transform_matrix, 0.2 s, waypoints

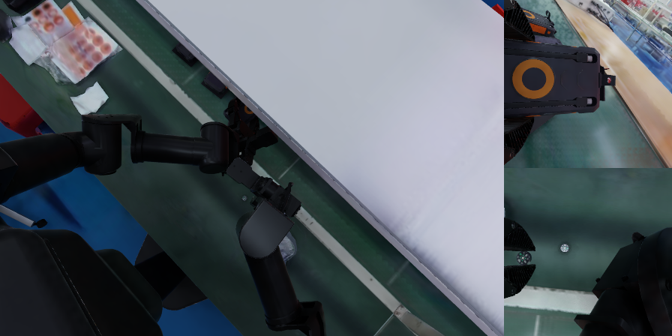R 309 -59 124, -9 14 -99, 99 13 -7, 16. L 498 183 78, 71 53 -47, 6 -71 -70, 85. Camera 278 -67 944, 10 10 -99, 70 -71 0
right matrix: -0.116 0.989 -0.087 0.309 0.982 0.128 0.137 -0.059 0.147 -0.069 -0.987 0.124; gripper: 0.016
left matrix: 0.706 0.064 0.705 0.498 -0.463 -0.711 0.529 0.183 0.536 -0.700 -0.472 0.078; gripper: 0.085

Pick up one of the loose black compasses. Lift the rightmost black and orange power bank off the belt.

right matrix: -0.062 0.994 -0.089 0.314 0.979 0.078 0.189 -0.054 0.195 -0.075 -0.978 0.151; gripper: 0.010
left matrix: 0.619 0.001 0.785 0.499 -0.656 -0.548 0.519 0.179 0.431 -0.836 -0.339 0.092; gripper: 0.043
